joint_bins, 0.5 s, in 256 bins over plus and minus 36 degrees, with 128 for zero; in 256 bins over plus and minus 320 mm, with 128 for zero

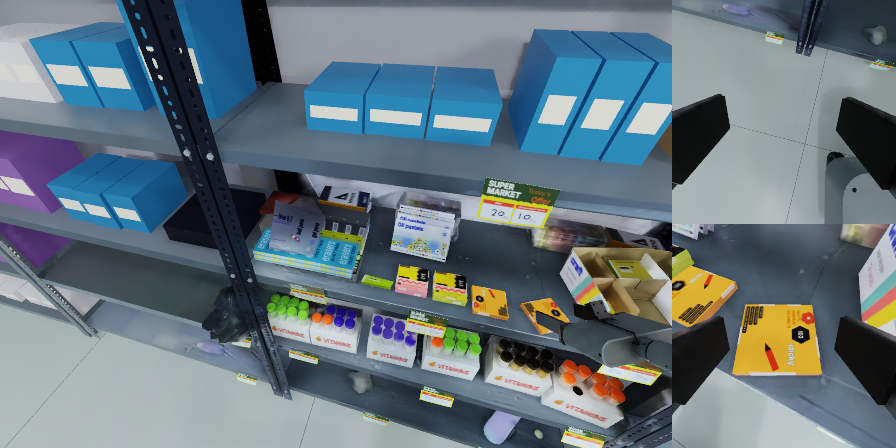R joints 129 -69 -73 -95 41 65 -28, 675 -470 41, 76 16 -63, 21 -98 1, 88. L joints -87 -89 102 -101 14 45 -17, 418 406 -277, 43 0 -90, -1 -100 -1, 88. Base. Camera 260 2 680, 75 4 -67, 3 -100 -2

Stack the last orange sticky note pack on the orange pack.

126 125 130 127 128 127 126 255 128 128 128 128 128 128 128 254 128 128 128
